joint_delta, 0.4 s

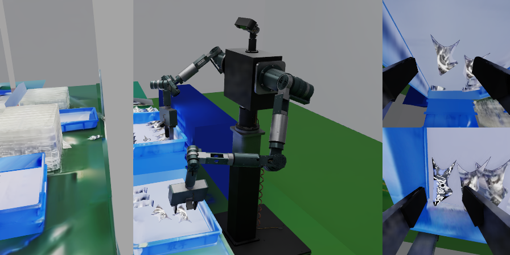R joints -39 79 38 -88 52 106 52, 423 -107 222, 0 13 -99, 9 -99 -13, 53. L joints -113 -64 112 -82 -55 89 -105, 514 411 95, -2 -42 -91, 100 -3 0, 79. Camera 947 1675 949, -32 -88 -34, -94 34 0

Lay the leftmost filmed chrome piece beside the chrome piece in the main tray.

R483512485514479475507498 L500500500500500500500501
